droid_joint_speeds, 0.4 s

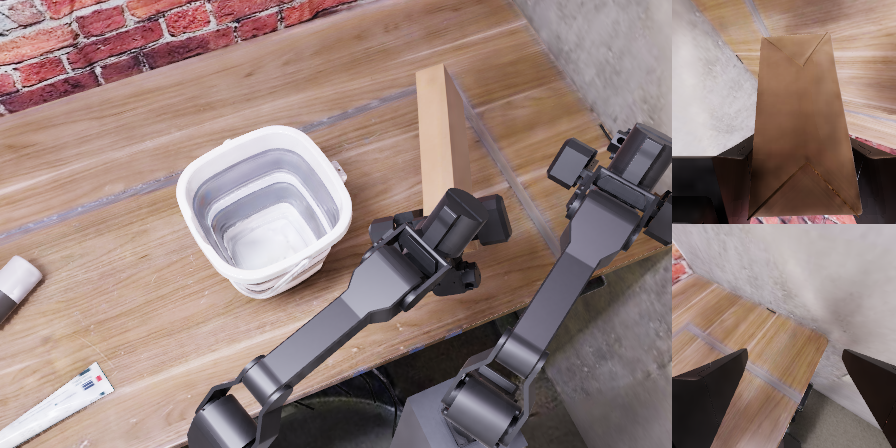R joints -60 67 71 -44 0 1, 174 -544 268, 39 -66 -64, -86 -51 -1, 86. L joints -72 126 126 -37 -21 131, 246 -306 239, 58 -60 -56, 38 80 -46, 42. Camera -144 37 1122, 43 -19 -88, -39 -92 0

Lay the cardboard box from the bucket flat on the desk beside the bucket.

[0.00, 0.00, 0.00, 0.00, 0.00, 0.00, 0.00, -0.04, 0.48, 0.02, 0.36, 0.01, 0.80, 0.71]
